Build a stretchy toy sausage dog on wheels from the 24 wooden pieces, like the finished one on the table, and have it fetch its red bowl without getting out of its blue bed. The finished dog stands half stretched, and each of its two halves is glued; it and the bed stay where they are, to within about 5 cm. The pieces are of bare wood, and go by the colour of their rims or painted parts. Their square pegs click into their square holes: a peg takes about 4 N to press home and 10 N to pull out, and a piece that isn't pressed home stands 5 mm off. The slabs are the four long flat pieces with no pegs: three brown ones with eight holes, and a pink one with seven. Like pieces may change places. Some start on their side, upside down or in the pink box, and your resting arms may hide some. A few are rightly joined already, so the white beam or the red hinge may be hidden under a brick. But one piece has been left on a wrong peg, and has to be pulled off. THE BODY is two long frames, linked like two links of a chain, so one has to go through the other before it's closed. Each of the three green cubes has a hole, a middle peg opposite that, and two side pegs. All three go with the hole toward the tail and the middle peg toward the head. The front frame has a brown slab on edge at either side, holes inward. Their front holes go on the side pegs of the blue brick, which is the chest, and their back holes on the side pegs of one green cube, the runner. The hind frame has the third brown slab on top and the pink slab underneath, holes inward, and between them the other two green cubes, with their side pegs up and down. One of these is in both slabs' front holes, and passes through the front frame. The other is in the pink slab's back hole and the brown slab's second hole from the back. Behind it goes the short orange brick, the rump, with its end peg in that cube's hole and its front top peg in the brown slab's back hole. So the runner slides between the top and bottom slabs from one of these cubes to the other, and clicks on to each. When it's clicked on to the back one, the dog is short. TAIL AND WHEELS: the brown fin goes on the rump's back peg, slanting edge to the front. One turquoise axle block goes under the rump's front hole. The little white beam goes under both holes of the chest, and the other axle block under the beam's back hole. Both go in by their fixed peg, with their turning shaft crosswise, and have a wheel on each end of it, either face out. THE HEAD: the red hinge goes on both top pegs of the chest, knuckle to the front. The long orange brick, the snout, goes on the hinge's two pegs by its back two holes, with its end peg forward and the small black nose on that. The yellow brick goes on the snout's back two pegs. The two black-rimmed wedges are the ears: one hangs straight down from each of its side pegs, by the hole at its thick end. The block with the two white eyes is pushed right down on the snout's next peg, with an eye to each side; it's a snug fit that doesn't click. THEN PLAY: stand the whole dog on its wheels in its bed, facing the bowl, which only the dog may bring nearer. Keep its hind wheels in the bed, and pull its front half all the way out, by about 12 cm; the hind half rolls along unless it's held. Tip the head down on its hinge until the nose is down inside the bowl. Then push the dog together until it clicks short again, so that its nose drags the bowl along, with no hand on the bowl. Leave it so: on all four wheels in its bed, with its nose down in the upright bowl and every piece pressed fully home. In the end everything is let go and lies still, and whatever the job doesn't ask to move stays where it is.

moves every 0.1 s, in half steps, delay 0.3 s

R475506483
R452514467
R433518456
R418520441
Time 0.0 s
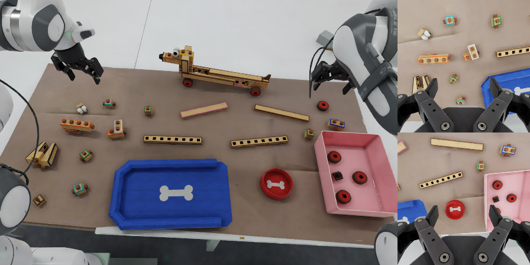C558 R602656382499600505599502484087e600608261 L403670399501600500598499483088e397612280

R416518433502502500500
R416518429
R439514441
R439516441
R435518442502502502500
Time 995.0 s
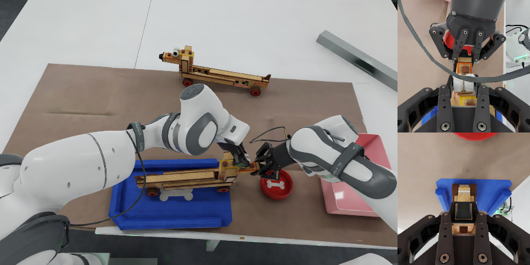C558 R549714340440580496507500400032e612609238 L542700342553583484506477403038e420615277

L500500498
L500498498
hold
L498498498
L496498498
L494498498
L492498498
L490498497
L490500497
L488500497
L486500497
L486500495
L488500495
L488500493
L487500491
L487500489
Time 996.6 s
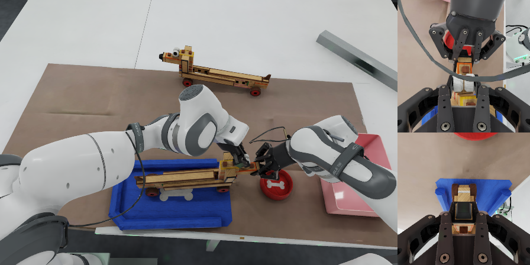C558 R549714340441580496507500400032e612609238 L542700342553583484506478403038e420615277

L487500489
L487500487
L487500485
L487500485
L487500485
L489500487
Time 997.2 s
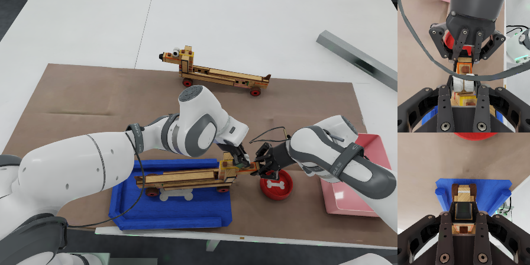C558 R549714340441580496507500400032e612609238 L542700342554583485506478403038e420615277

L489498489
L491496490
L492496492
L492496492
L494496492
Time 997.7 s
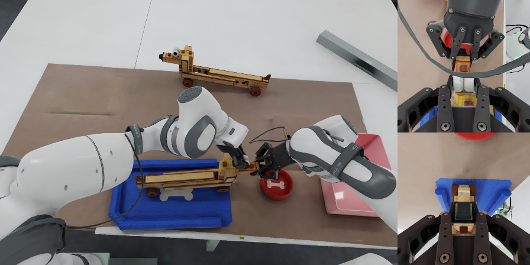C558 R549714340441580496507500400032e612609238 L541700341553583484506478403038e419614276

L494496494
L496496494
R504500502 L496496494
R504500502 L496496494504498496490
R504500502 L496498494510496491490
L496498494517496487490
L494498494521496483490
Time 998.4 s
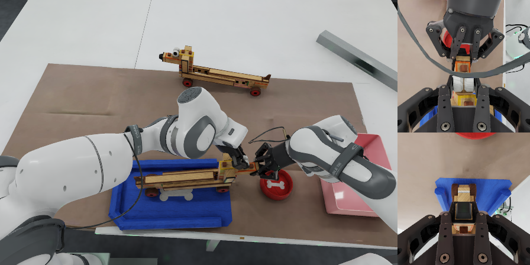C558 R549714340441580496507500400032e612609238 L541700341553583485506478403038e419614276

L494498494521496483490
L494500494521498483490
L494500496521498485490
L496500496519498485490
L496502498517498487490
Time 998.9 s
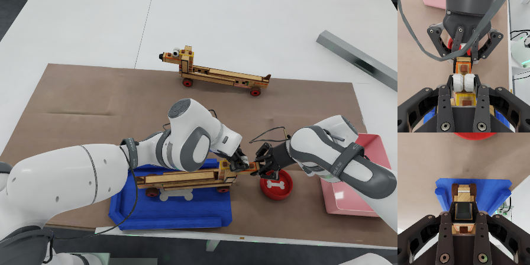C558 R549714340440580496507500400032e612609238 L541700340561579495507488401038e416613272

L498502498515500489490
L500504500510500493490
L500506502
L500508502
L500508502
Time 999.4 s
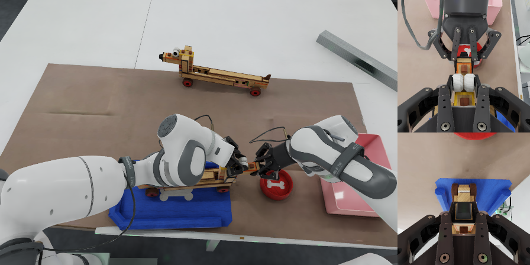C558 R549714340440580496507500400032e612609238 L541700340569573504508498400038e414612269

L502510502
L502512502
L502512502
L502512502
L502512502
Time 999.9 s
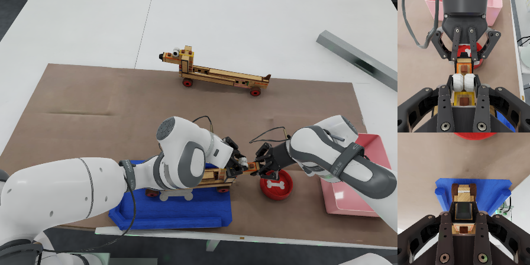C558 R549714340440580496507500400032e612609238 L540701340570572505508499400038e414612269

L502512502
L502512502
L502512502
L502512502
L502510502
L502510502
L502510502
R500498502 L504512504500502504490
L506514506
R500496502 L506516506502502502490
R500496502 L506518506506502498490
R500494502 L506520506500502502490
R500494500 L506522508496502506490
R500494500 L506524506498500504490
R500494500 L506526506500500502490
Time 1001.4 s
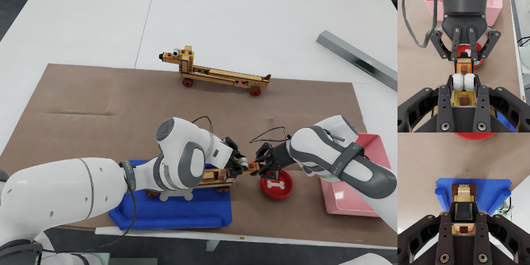C558 R549714340440580496507500400032e612609238 L541701340570571505508500400038e414612269

R500494500 L506528506
R500494500 L506528506500500504490
R500494500 L506528506
R500494500 L506528506
R500494500 L506528506
R500494502 L506528506
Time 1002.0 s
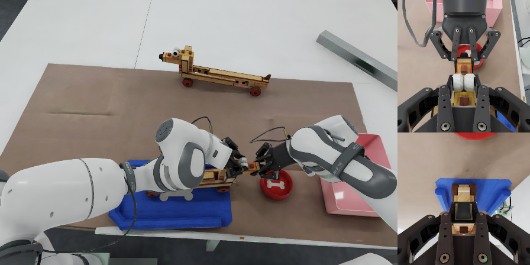C558 R549714340440580496507500400032e612609238 L541701340571571506508500400038e414612269

R500494500 L506528506
R500494500 L506526506
R500494502 L506526506
R500494502 L506526506
R500494502 L506526506
R500494502 L506526506
R500494502 L504532506498502506490
R500492502 L502536508499502510490
R500492502 L502540508497502514490
R500490502 L500544508497500516490
R500490502 L498548508497500518490
R500490502 L498550508497500518490
R500490502 L498550508493500514490
R500490502 L498552508489500511490
R500490502 L498550508490500507490
R500490502 L498550508492500506490
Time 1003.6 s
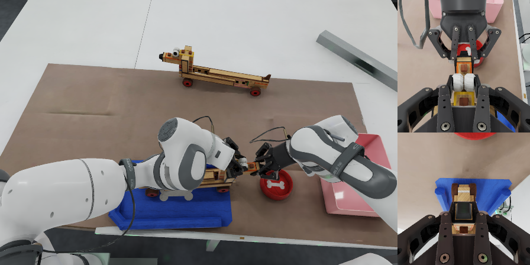C558 R549714340440580495507500400032e612609238 L540701340567574506508502400038e414612269

R500490502 L498550508494500506490
R500490502 L498550508494500506490
R500490502 L498550508494500506490
R500490502 L498550508494500506490
R500490502 L498550508494500506490
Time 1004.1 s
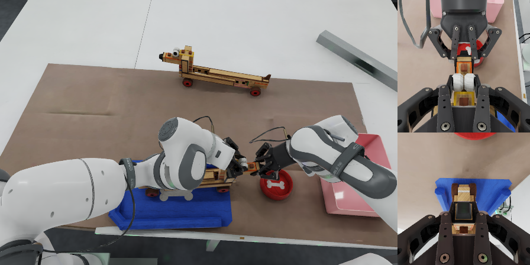C558 R549714340440580495507500400032e612609238 L540701340567574506508501400038e414612269

R500490502 L498550508494500506490
R500490502 L498550508494500506490
R500490502 L498550508494502506490
R500492502 L498550508494502506490
R500492502 L498550508494502506490
R500490502 L498554506496502508490
R500490502 L498558504500502508490
R500488502 L496564502499502514490
R500488502 L496568500499502518490
R500488500 L494570500493502518490
R500488500 L494572498485502517490
R500488502 L496570498484502507490
R500488502 L498570500486502497490
R500490502 L498570500492500498490
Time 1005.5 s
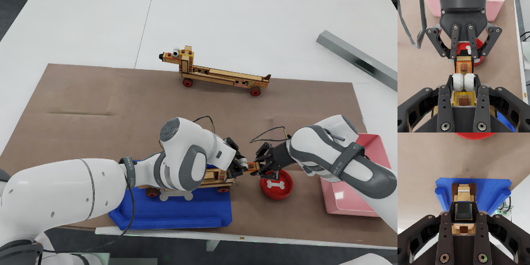C558 R549714340440580495507500400032e612609238 L540701340566575507508502400038e414612269

R500490502 L496570500500502506490
R500490500 L496572498499502514490
R498490500 L494572498495502516490
R498490500 L494572498495502516490
R498490500 L494572498495502516490
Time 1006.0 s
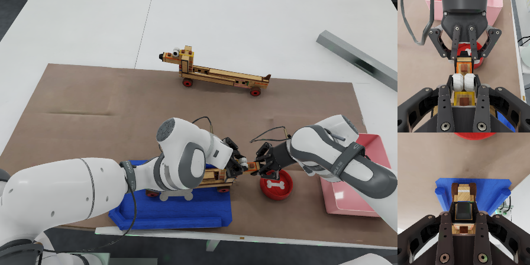C558 R549714340440580495507499400032e612609238 L541701340570572505508499400038e414612269

R498490500 L494572498493502514490
R498492500 L494572498493500514490
R498492500 L494572498493500514490
R498492500 L494572498493500514490
R498492500 L494572498493500514490
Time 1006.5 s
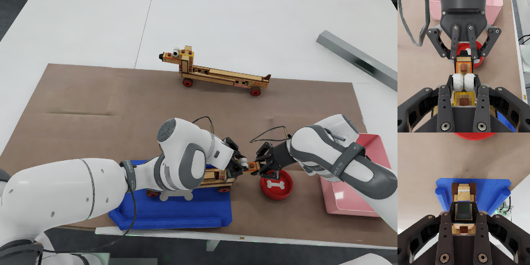C558 R549713340441580495507499400032e612609238 L541701340569572506508501400038e414612269

R496494500 L494572498493500514490
R496494500 L492572498493500514490
R496494500 L492572498493500514490
R496494500 L492572498493500514490
R498500500 L496542500496500508490
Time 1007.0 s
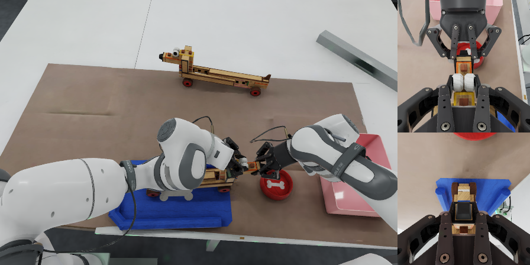C558 R550713340441581496507500400032e612609238 L541701340569572506507501400038e414612269

R500506500 L500512500500500502490
R500508500500500500490 L502508500
R500510500500500500526 L502510500500500500524
R500514498498500498526 L502514498498500502524
R500518498498500498526 L502518498498500502524
R500524494496498498519 L504514500498500502519
R501546480492496496507 L512500505500500498506
R501556476490496495500 L515492509
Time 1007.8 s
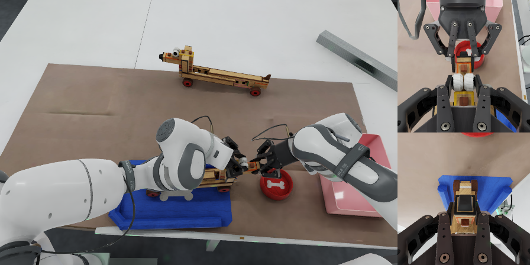C558 R549709342440580498506502400044e613609236 L540701339569572506508502400049e414611268

R501554482492496494500 L517490509
R502542492496496494500 L515492509
R500528502 L515492509
R500514508 L512496507
R501504510 L510500507
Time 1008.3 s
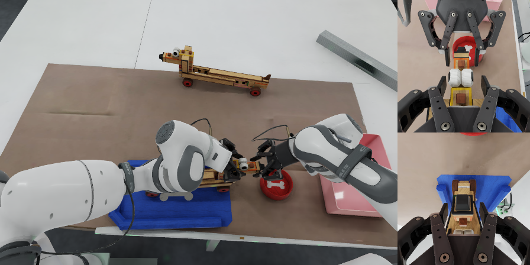C558 R549710340440580497506500400057e613609236 L539703338568573506507501400062e414611268

R500496508 L508504506
R516468507 L486486503
R533444508 L464464500
R520406503500500498530 L434432496500500508500
R506374494500500496530 L405404491499500514500
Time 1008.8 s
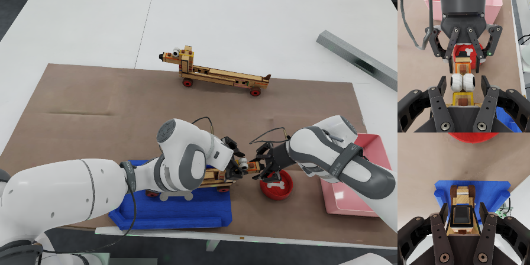C558 R550715340441581495507499400057e612609238 L541701339569572506507501400062e414611268

R473374486500502494529 L381412485495498518500
R449390479500504492517 L365432480495496520500
R436414474499504490505 L356462474495496520500
R426446472497504488500 L356488472495496520500
R420466475497502488500 L358502474497494520500
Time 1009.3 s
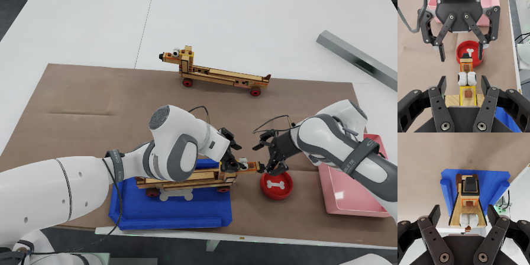C558 R549700343442581495509501400084e613609235 L534689341567574505506502400062e407610264

R415478479497502488500 L358508476497494522500
R441488487499504490500 L388510476497494518500
R440496493499506490500 L388508476497494518500
R434500498497506490500 L384508477497492518500
R418502499497506490500 L373510479497492518500
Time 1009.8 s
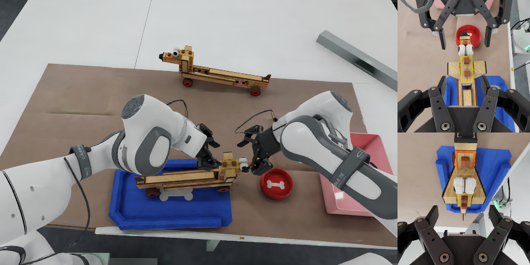C558 R533691339446584495509501400087e611609233 L516685339561579504505502400062e396609254

R434500502498504492500 L391508480497492516500
R430508502498504492500 L387506479497492516500
R426516502498506492500 L380506475499494518500
R416520501498506492500 L370508475499494520500
R414538499498506492500 L360508476497492520500
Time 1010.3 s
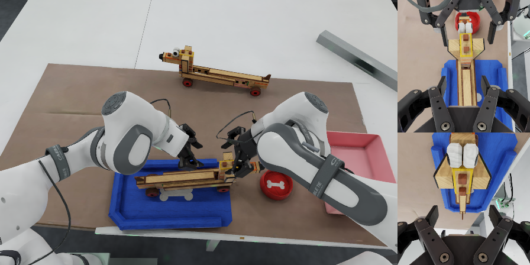C558 R520691337449586496509501400087e608608236 L502686339556583503505501400062e390610247

R420554501498506492500 L358508474497492520500
R428566502498506492500 L358510474499492520500
R442572503496506492500 L362524472499492520500
R452574503496506494500 L366538472499492520500
R460572504496506496500 L372550471499492520500
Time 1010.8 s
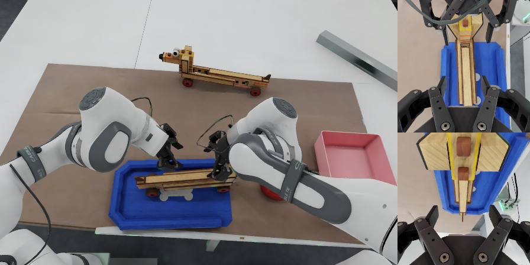C558 R506697336453588497510502400087e602607243 L485685338549587502504500400062e384612240

R472548504496508500500 L384568475499494520500e461524452
R480524501496508502500 L398578476499496520500e468520462
R488502501496506504500 L412580475499498518500
R490490499496506504500 L429568478501498516500
R492488498498506504500 L445560483505498514500
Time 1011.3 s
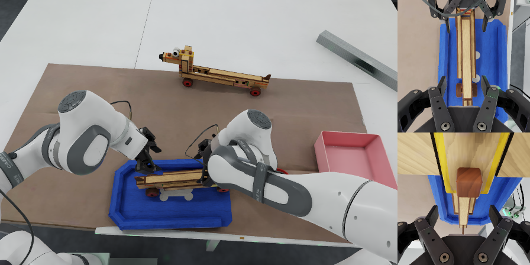C558 R499711337457590497510501400087e595607251 L468691336541591502507499400062e380614233

R492488498496506504500 L455552489505498512500
R494492496498506504500 L461548490505498510500
R498494496 L465544492505498510500
R500496498 L470540494504498508500
R504498498 L472536494504498508500
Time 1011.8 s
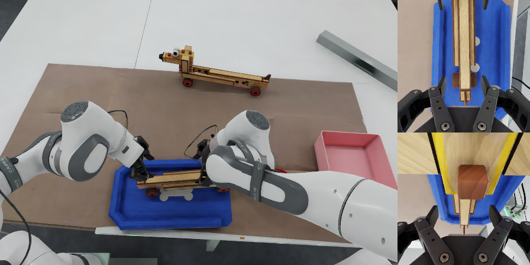C558 R498711337456590497509501400087e594608252 L462701334536593500507498400062e379614233

R506498498 L474536494504498508500
R506498500 L476536493503498510500
R506498498 L478536493503498510500
R506498498 L480530495502500508500
R506498498 L480524495502500508500
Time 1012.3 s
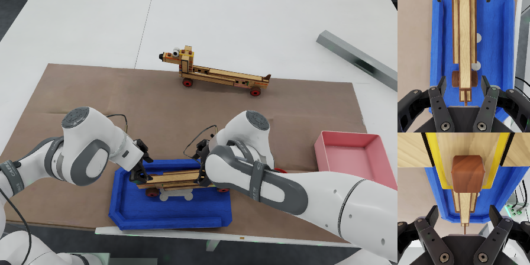C558 R497711337455589497507500400087e594608252 L460706334536593501507498400062e379614233

R504498496 L480520495502500508500
R504500496 L480518495502498508500
R504500496 L480516495502498508500
R504502496 L480516495502498508500
L482514495502498506500
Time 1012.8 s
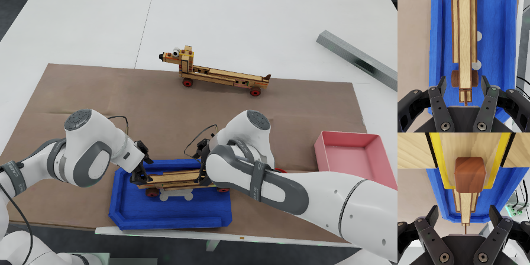C558 R498710337455589497506500400087e594608252 L460708334535594501507499400062e380614234

L486508495
L490502497
L494498496
L496494496
L498492496
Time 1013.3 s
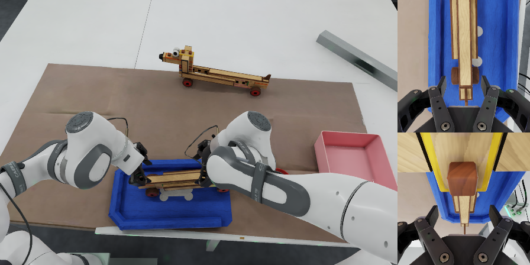C558 R498711336455589497506500400087e594607251 L458711334532595502506500400062e380614234

L498494496
L498494496
L498498496
hold
hold
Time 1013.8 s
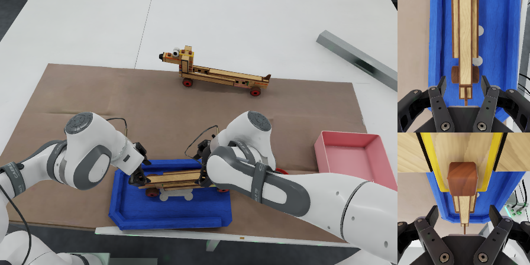C558 R498711336455589497506500400087e594607251 L458711334532595502508500400062e379614233

hold
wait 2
R490528501 L510528501
R482556499 L520554501
R482562499 L522558501
R476574499500494498500 L530568502
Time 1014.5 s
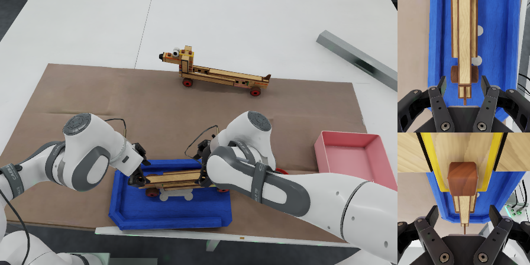C558 R498711336455589497506500400087e594607251 L458710333532595503508500400062e379615233

R474574502500494498500 L536568504
R472568504500494500500 L538564504
R476552505 L534548504
R478546505 L532542504
R478540505 L530536506
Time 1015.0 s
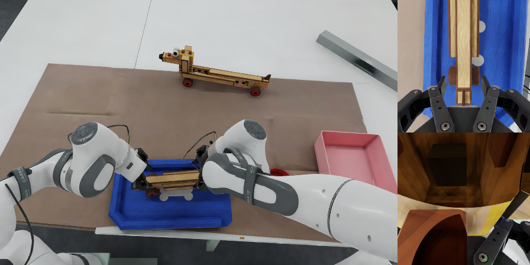C558 R497719335455589498505500400087e591608254 L459719333531595504508502400062e380613236

R478536505 L528534506
R478536505 L526534504
R478536505 L526534504
R480536505 L524532505
R478534505 L524532505
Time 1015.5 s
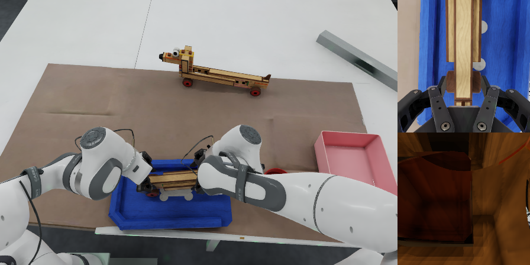C558 R495725335455589498506500400087e588609258 L461725333530595504509501400062e383612241

R480530505 L522528505
R480524505 L520522505
R482518507 L518518505
R482516507 L516514505
R482514507 L516514505
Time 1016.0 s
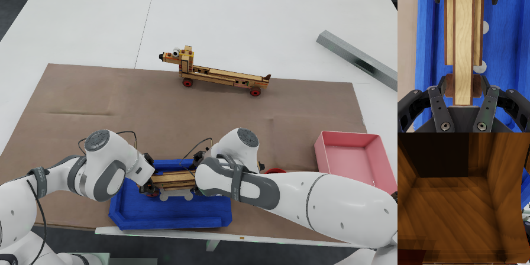C558 R494729335455589498506500400087e586609260 L462728333530595504510501400062e385611244

R484512507500496500492 L516512505498504496487
R486510509498498500492 L514512505498502498487
R492508508498498500493 L512510505498502500487
R498508506 L510504505
R504510504 L508498506
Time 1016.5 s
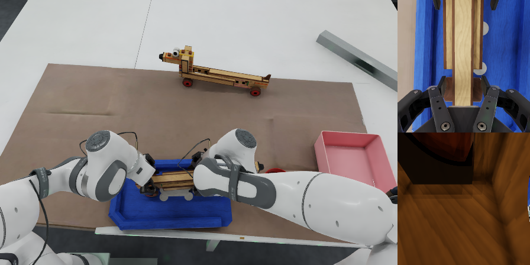C558 R493730335455589497507501400087e585610260 L463729333531595503509500400062e385610245

R508510502 L506494504
R506510500 L504492502
R506510498 L504492502
R506510498 L502492500
R506510498 L502492500
